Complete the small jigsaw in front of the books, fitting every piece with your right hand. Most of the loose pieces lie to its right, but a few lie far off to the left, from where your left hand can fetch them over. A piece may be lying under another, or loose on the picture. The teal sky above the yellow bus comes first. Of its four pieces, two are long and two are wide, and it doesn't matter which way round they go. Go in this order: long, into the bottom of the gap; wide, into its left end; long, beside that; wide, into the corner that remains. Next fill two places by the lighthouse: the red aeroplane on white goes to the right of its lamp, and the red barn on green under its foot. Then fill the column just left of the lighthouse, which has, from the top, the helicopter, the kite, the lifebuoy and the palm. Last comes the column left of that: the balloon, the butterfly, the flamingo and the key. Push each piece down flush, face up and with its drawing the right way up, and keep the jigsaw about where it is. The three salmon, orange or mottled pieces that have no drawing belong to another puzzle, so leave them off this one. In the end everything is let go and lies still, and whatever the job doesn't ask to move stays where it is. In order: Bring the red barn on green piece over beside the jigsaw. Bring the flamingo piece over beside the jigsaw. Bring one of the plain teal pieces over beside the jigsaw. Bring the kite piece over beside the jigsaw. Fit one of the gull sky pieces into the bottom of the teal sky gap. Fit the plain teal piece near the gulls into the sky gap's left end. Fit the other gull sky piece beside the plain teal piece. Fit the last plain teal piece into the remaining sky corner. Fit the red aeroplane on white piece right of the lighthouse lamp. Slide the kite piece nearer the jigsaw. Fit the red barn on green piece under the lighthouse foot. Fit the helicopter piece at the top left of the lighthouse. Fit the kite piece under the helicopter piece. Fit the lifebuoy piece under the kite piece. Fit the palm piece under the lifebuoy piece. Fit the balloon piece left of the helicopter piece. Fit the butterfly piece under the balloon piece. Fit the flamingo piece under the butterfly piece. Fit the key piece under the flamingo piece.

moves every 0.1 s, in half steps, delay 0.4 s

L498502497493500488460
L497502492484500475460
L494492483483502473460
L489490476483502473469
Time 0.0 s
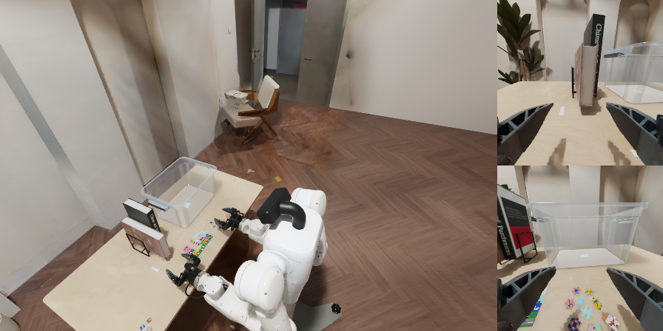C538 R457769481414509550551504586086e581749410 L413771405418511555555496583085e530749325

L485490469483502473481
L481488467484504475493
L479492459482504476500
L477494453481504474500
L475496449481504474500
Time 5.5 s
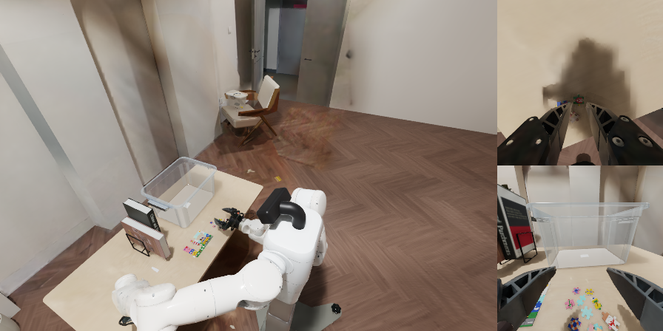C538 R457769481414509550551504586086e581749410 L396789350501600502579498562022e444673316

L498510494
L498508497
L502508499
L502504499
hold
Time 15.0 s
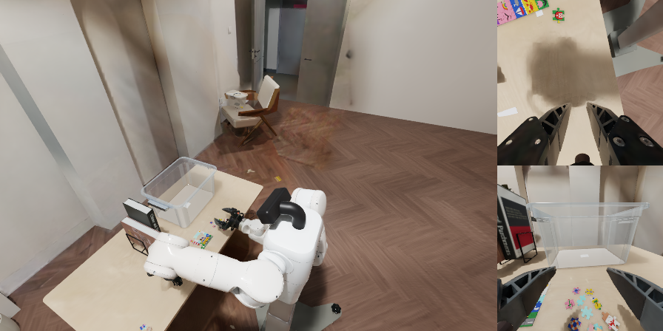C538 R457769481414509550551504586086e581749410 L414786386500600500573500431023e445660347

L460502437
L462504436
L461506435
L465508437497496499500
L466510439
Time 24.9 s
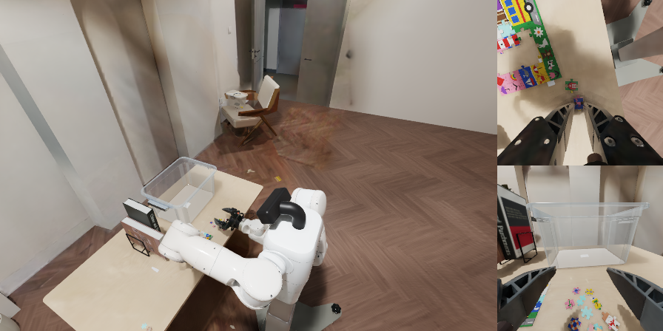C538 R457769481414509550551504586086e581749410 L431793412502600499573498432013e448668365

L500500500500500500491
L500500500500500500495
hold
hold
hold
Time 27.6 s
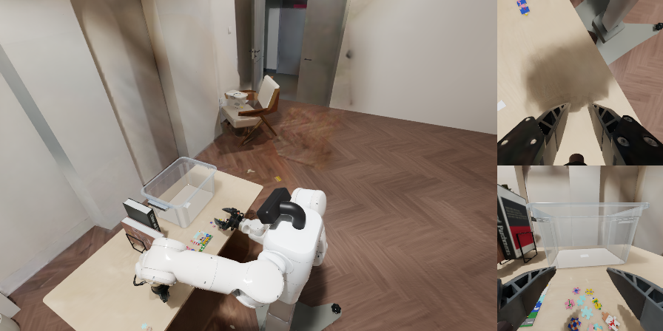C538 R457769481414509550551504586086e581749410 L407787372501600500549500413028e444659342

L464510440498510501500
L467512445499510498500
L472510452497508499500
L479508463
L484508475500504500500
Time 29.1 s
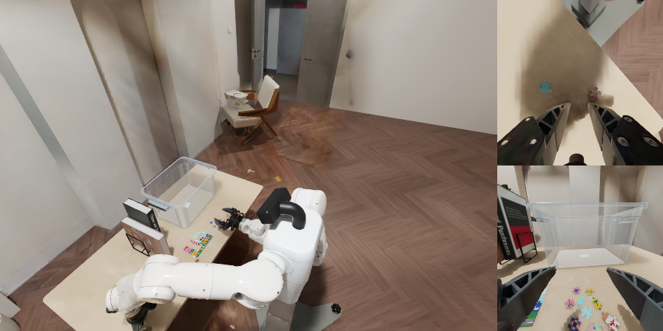C538 R457769481414509550551504586086e581749410 L391791347501600498532498405028e442667334

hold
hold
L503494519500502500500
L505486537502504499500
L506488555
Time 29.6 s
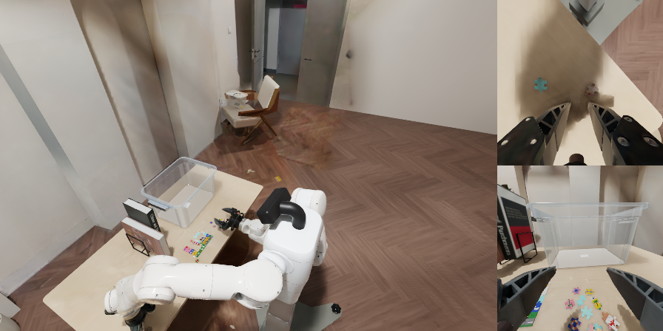C538 R457769481414509550551504586086e581749410 L390792345501600498531498405028e442668334

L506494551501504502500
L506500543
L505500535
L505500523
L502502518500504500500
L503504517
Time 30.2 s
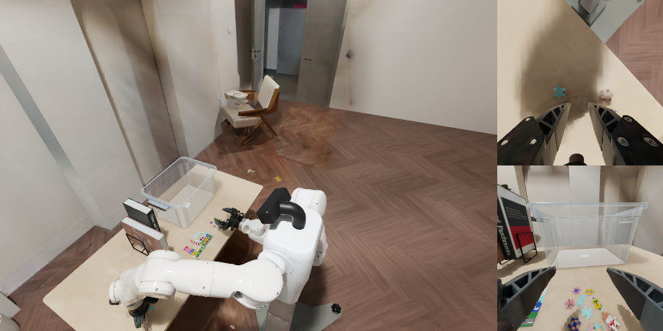C538 R457769481414509550551504586086e581749410 L391790353501600498529498404028e442667337

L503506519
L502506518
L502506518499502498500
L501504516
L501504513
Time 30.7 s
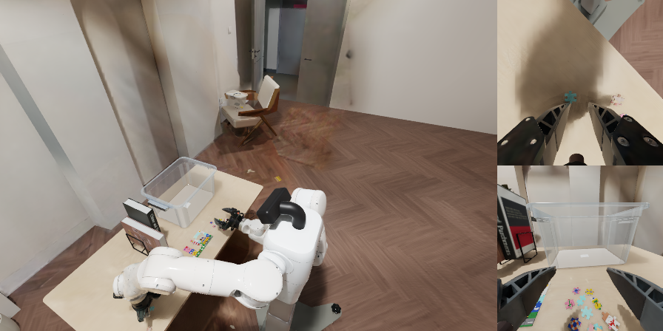C538 R457769481414509550551504586086e581749410 L392791359501600498527498404028e442667340

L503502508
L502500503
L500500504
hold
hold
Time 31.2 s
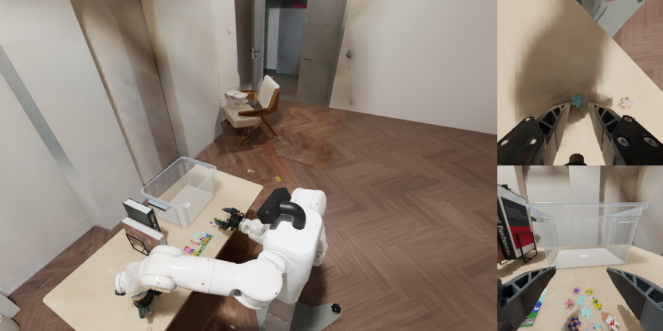C538 R457769481414509550551504586086e581749410 L393792361501600498526498403028e442669342

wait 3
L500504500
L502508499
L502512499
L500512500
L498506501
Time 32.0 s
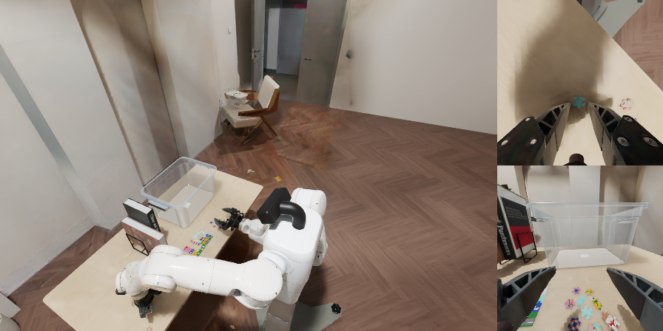C538 R457769481414509550551504586086e581749410 L393792362501600498526498403028e442669342

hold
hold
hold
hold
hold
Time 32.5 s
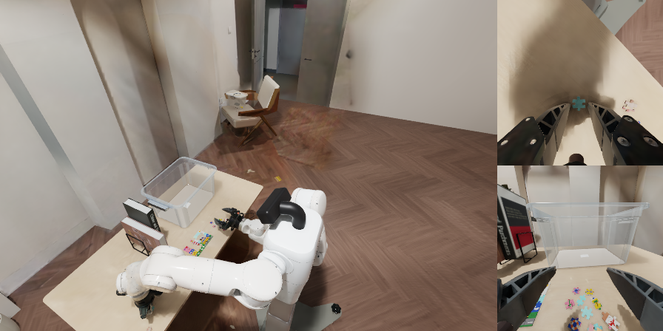C538 R457769481414509550551504586086e581749410 L393794362501600498526498403028e442670343

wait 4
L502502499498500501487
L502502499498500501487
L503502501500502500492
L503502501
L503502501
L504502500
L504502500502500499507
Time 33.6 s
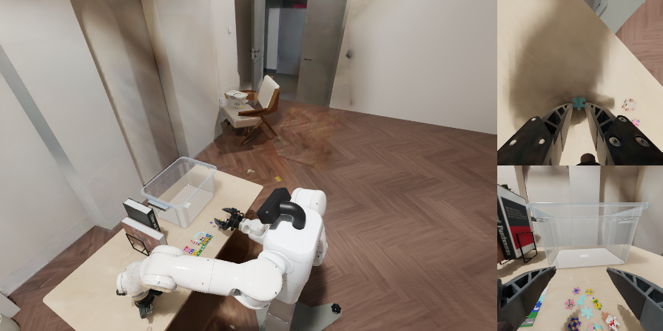C538 R457769481414509550551504586086e581749410 L392794362500600497526497403019e442670343

L504502500
L504502500
L504502500
L504502500
L504502500
L504502500
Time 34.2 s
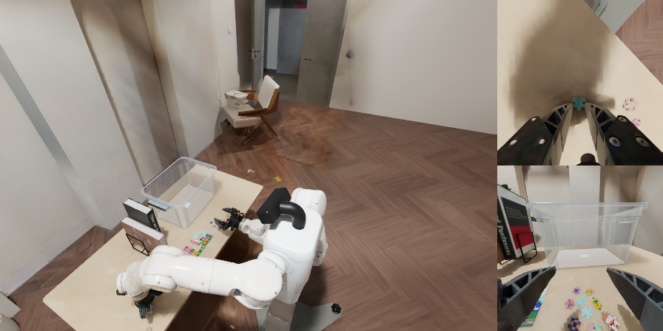C538 R457769481414509550551504586086e581749410 L392794362500600498525498403019e442670343

L504502500
L503494501
L500486500
L513476520500488500500
L529470538501478502500
L543474556504480502500
L545478557504482502500
L541484550503486501500
L541488550502486499500
L544490555500484500500
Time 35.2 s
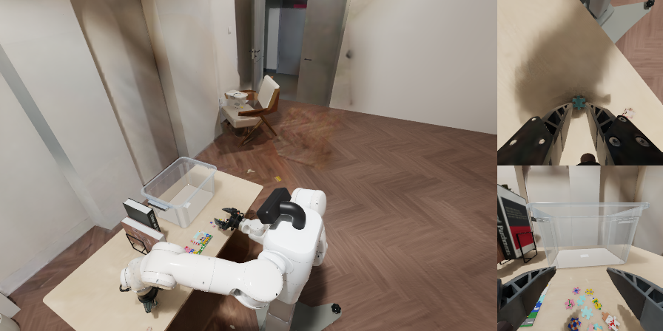C538 R457769481414509550551504586086e581749410 L395790366501600498534498406019e443666343

L547490560500486500500
L528494537502494499500
L527498535502492499500
L536502546500486500500
L551504558500486500500
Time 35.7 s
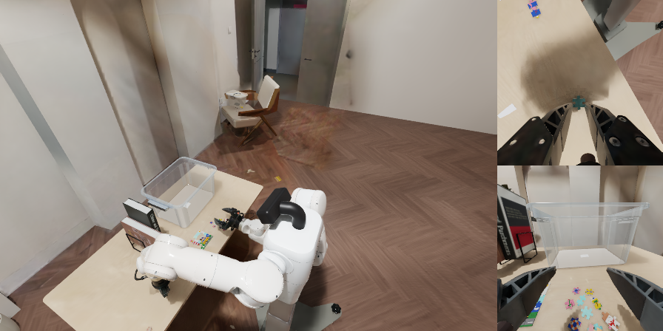C538 R457769481414509550551504586086e581749410 L408787381500600500550500413019e445660347

L532504532499492498500
L530508533499490498500
L532512539497486499500
L536512546499488498500
L523508528499492498500
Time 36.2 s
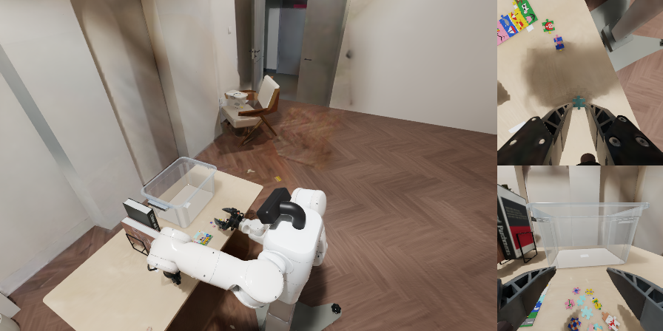C538 R457769481414509550551504586086e581749410 L416787392500600500559500419019e446660352

L517508523500492500500
L515510519500490500500
L515510519499492498500
L510508515499492498500
L509506514500494500500
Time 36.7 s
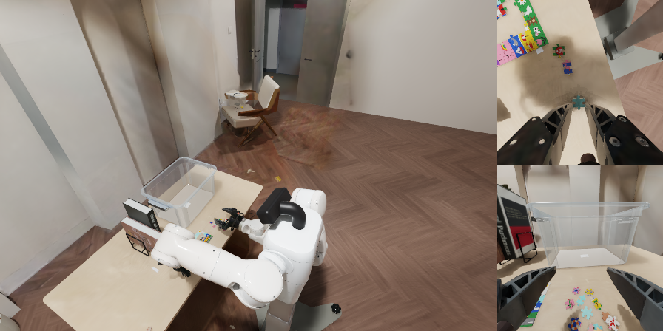C538 R457769481414509550551504586086e581749410 L423789400501600499567498425019e446662358

L509506511498494501500
L508504509
L502508506
L497512502
L498508501
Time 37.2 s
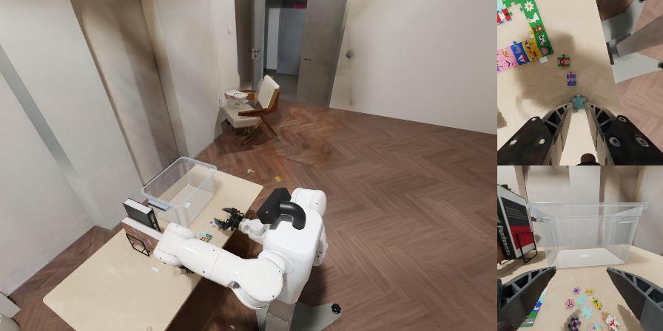C538 R457769481414509550551504586086e581749410 L426791404502600499571498430019e447664360

hold
hold
hold
hold
L500500500500500500514
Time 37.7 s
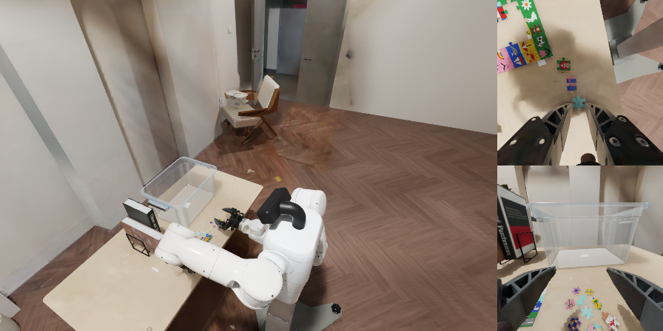C538 R457769481414509550551504586086e581749410 L427794405502600498573497431019e447666361

L500500500500500500505
hold
hold
hold
hold
hold
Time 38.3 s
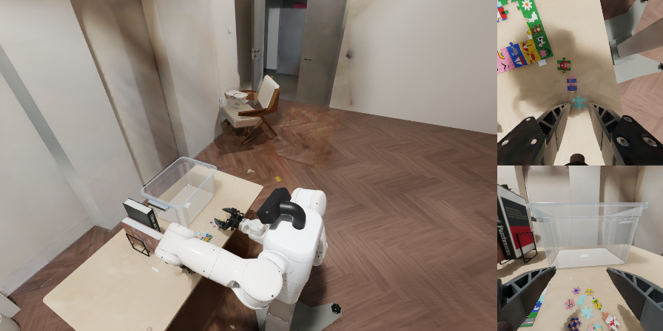C538 R457769481414509550551504586086e581749410 L427794405502600498573497431026e447666362

L500492500
L500482500
L496482493500514500500
L492486484500530500500
L484490467501536502500
L478488457501536502500
L471486443501534502500
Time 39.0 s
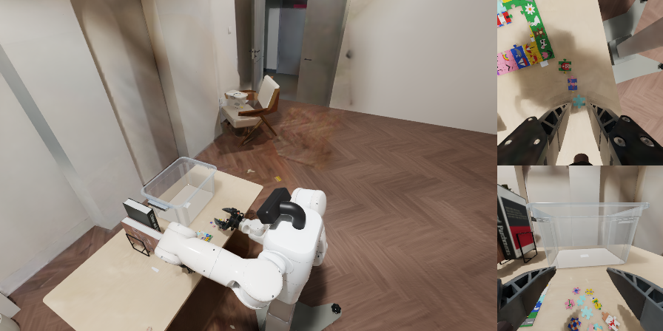C538 R457769481414509550551504586086e581749410 L427792405502600498571498429024e447665361

L466486439501534502500
L464488433500530500500
L464490433500528500500
L470492445500520500500
L471494447500520500500
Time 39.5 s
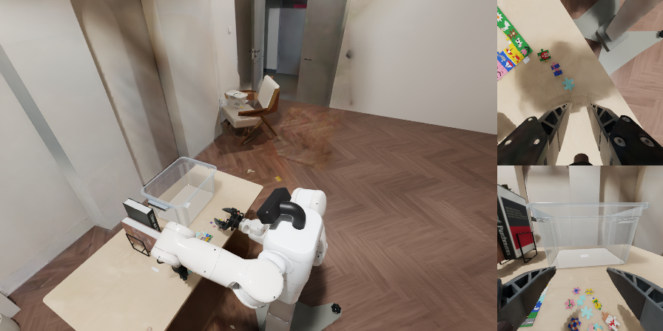C538 R457769481414509550551504586086e581749410 L423789398500600500546500411024e447660357

L467494440500524500500
L465494437498520501500
L464496440498520501500
L462498436500524500500
L462500436501522502500
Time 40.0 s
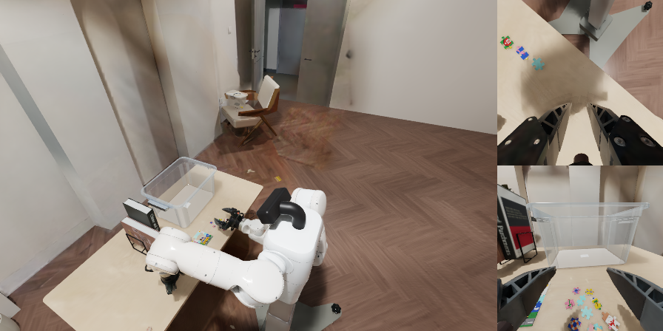C538 R457769481414509550551504586086e581749410 L414787382501600500519500402024e446657349

L462502436501520502500
L464502435500522500500
L466504439498520501500
L466508439498524501500
L467510436497528499500
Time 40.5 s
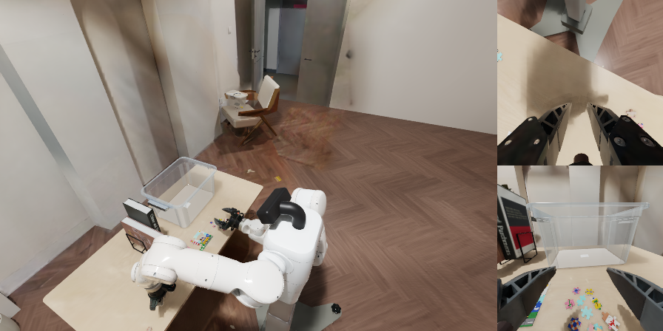C538 R457769481414509550551504586086e581749410 L406786368500600500499500400024e445657343

L472510444497518499500
L476510454498518501500
L477510456498524501500
L479510456497520499500
L487508473498510501500
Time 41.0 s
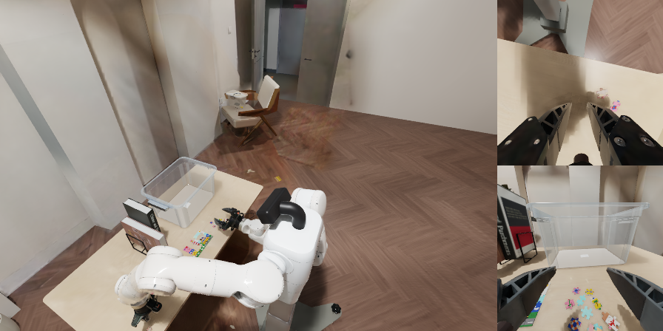C538 R457769481414509550551504586086e581749410 L397788352500600500473500404024e444661336

L491508478498510501500
L492508479500516500500
L489508476500516500500
L492506479498512501500
L493506481498510501500
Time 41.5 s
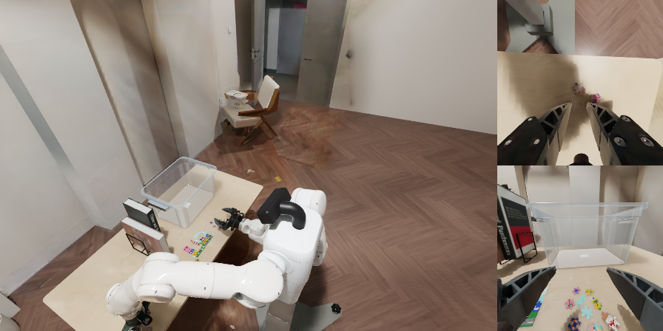C538 R457769481414509550551504586086e581749410 L392789344499600499457498410024e443664333

L495506484500516500500
L494508483498520501500
L494508483498522501500
L496506490500514500500
L497502495
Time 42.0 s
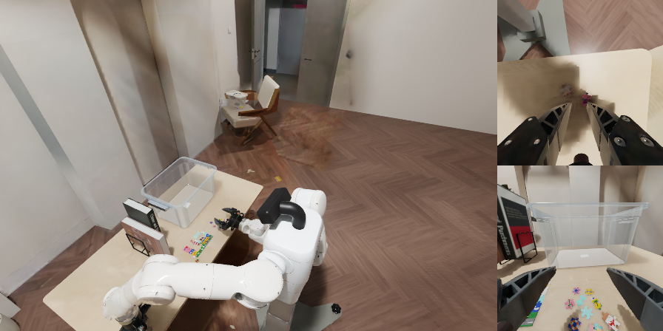C538 R457769481414509550551504586086e581749410 L390790341499600498447498415024e442666333

hold
hold
hold
hold
hold
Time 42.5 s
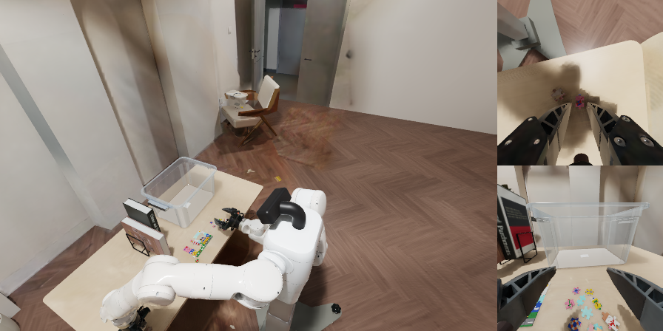C538 R457769481414509550551504586086e581749410 L389792338499600499436498423024e442668333

hold
L500504500
L500508500
L500512500
L499512503
L500506504
L502502503
L502502503
L503502505
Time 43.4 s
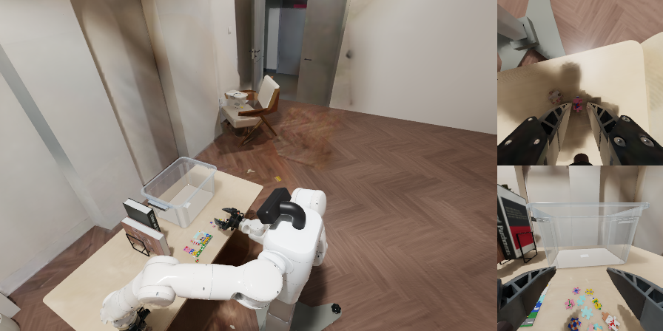C538 R457769481414509550551504586086e581749410 L389793337498600498436497424024e442669333

L502502503
L504502502
L504502502
L504502502
L504502502
L504502502
L504502502500500500486
L504502502500500500486
L505502504501498497492
L505502504
L504502502
hold
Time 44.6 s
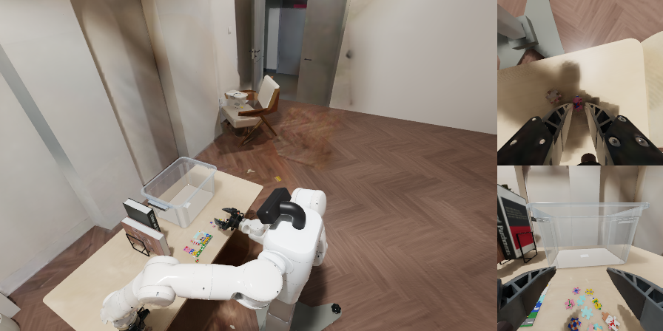C538 R457769481414509550551504586086e581749410 L388794337498600498436497424016e442669334

L503502501500500500507
hold
L504502502
L504502502
hold
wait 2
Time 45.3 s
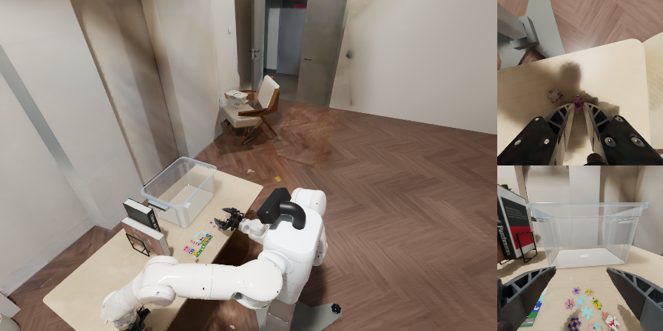C538 R457769481414509550551504586086e581749410 L388794338498600498436497423014e442669334

hold
L501494502
L498486501
L507478519500498500500
L517476539502494499500
L529478557503492498500
L531480561502494499500
L524484549
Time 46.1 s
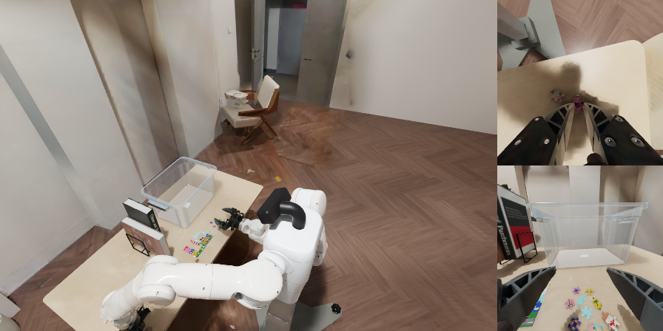C538 R457769481414509550551504586086e581749410 L389792338499600498437498423014e442668334

L524486549502496499500
L530488555502494499500
L533488560502496499500
L532490558500496500500
L532492562501496502500
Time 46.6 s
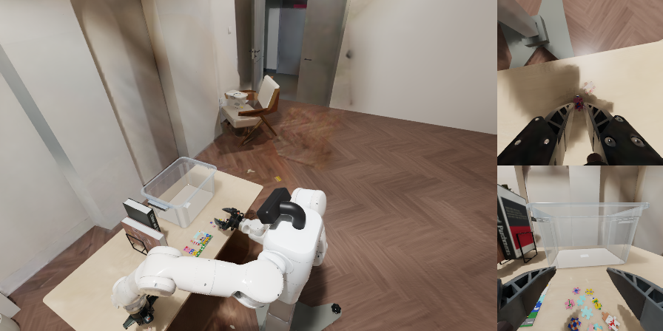C538 R457769481414509550551504586086e581749410 L396788351500600499441500419014e443662337

L533494567501496502500
L535496566
L535498566500496500500
L535500563
L535504563498496501500
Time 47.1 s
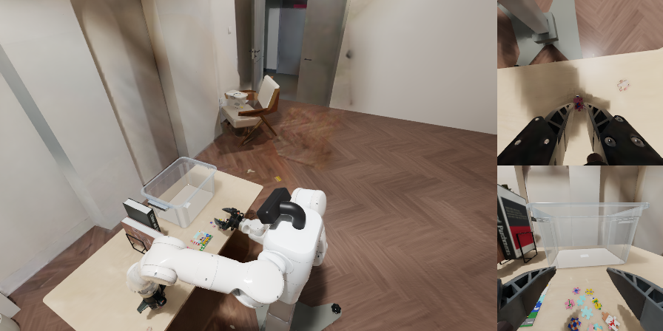C538 R457769481414509550551504586086e581749410 L403787364500600500445500416014e445658342

L537508562498496501500
L534508557500496500500
L531510553500496500500
L528510548498496501500
L524510542
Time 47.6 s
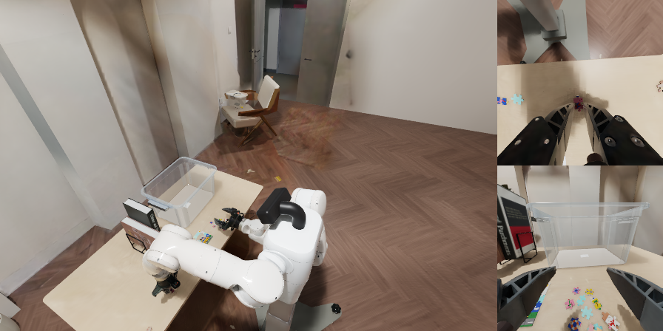C538 R457769481414509550551504586086e581749410 L413787382500600500450500414014e447656352

L514506529498498501500
L509506522
L507506522498498501500
L507506519
L506506517498498501500
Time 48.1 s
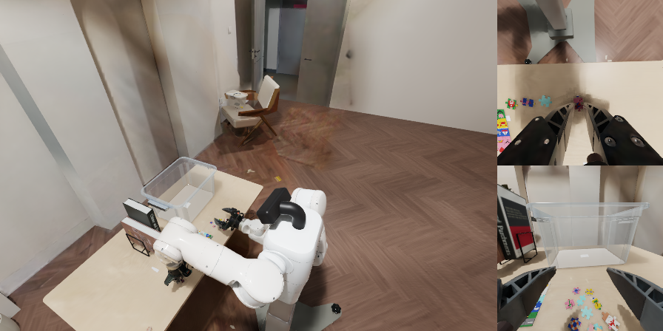C538 R457769481414509550551504586086e581749410 L421790393500600499453499412014e449658360

L504504514
L504504514501498502500
L501502509
L502506503
L500512500
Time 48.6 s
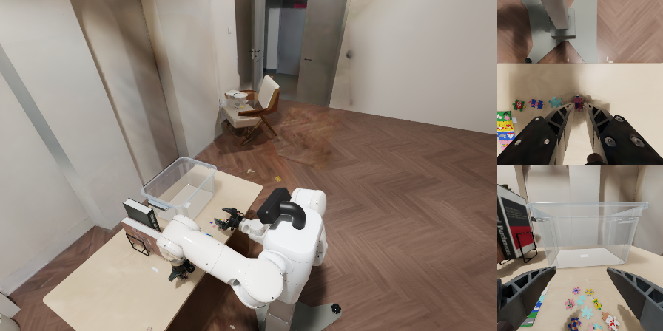C538 R457769481414509550551504586086e581749410 L423792398500600498455498411014e449660364

L498508501
L497502502
L497498502
hold
hold
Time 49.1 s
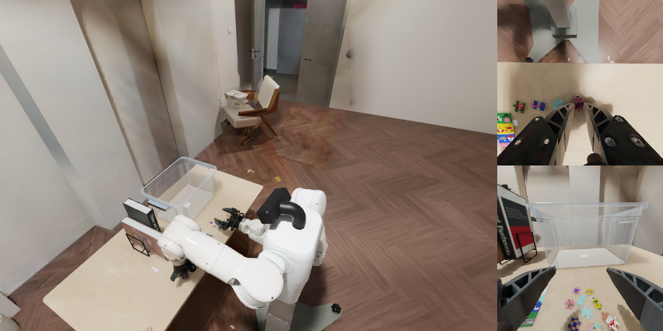C538 R457769481414509550551504586086e581749410 L424793399499600498456498410014e449662365

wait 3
L498498501500500500514
hold
hold
L500500500500500500492
L500500500500500500491
L500500500500500500495
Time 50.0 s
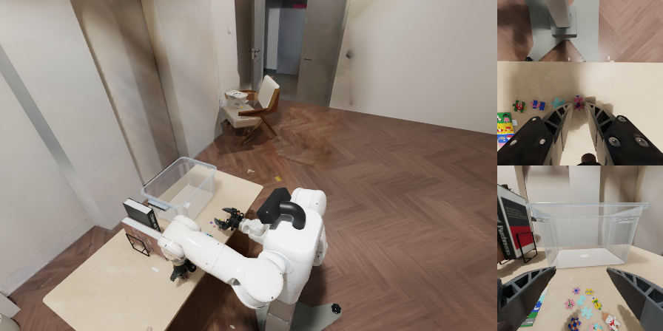C538 R457769481414509550551504586086e581749410 L424794399499600498456498410022e449662365

hold
hold
hold
L500492500
L500484500
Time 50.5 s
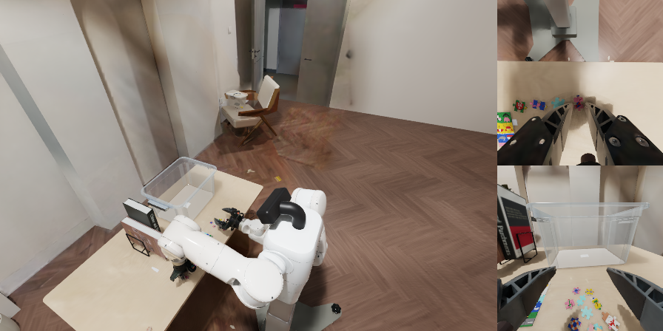C538 R457769481414509550551504586086e581749410 L424793399499600498456498410019e449662365

L488482477500500500521
L477484453502498499521
L468484435501498497512
L467484433501498497500
L469486444502498499500
L471486443
L469486437
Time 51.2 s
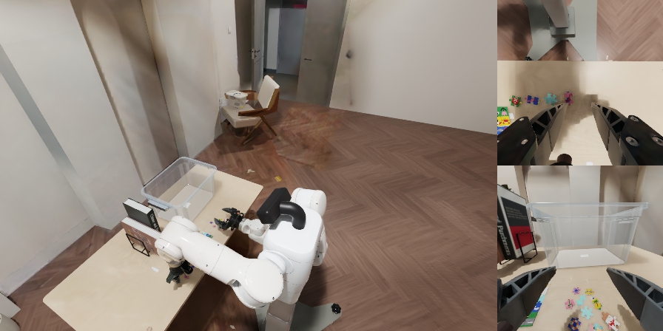C538 R457769481414509550551504586086e581749410 L420790394499600499455499411038e449659361

L466486432
L480492458
L479490459
L471486447
L462482432
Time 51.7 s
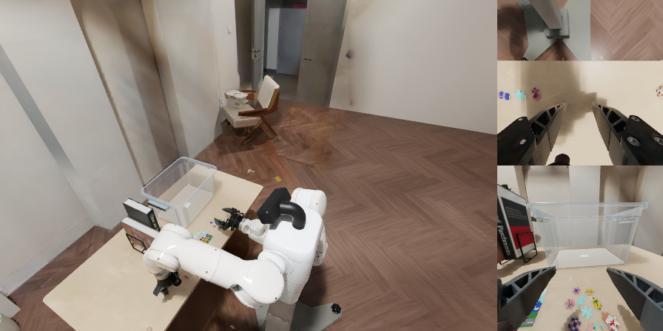C538 R457769481414509550551504586086e581749410 L413786381500600500455500411039e447656352

L476490458
L478490462
L479490456
L474488452
L479490463
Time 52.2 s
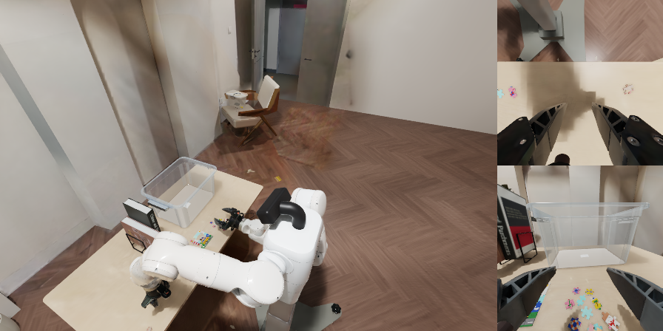C538 R457769481414509550551504586086e581749410 L406783368500600500455500411039e446654344

L489496479
L491498482
L490496480
L489496479
L491496482
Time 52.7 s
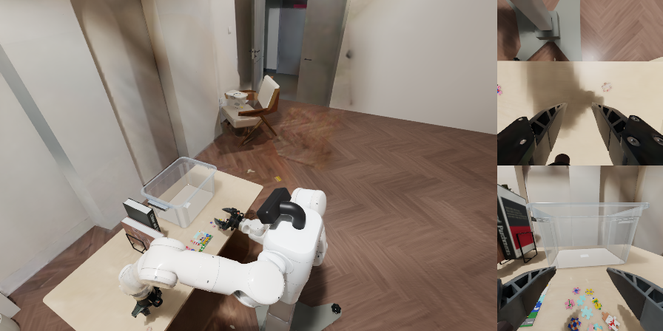C538 R457769481414509550551504586086e581749410 L400780358500600499455500411039e446653338

L494496483
L494496483
L493498485
L494498487
L497500492
